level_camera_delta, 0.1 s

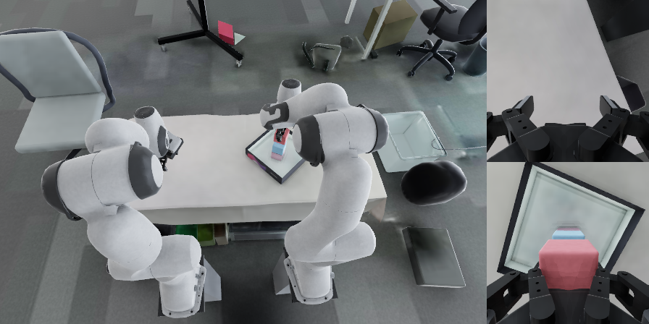R 159 1019 746, -1 100 0, -40 0 -91, 47. L -351 993 590, 1 100 -1, -40 0 -92, 85. Camera 1209, -2 86 51, 100 2 0

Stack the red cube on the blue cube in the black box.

R499529500500500500460 L500500500500500500500
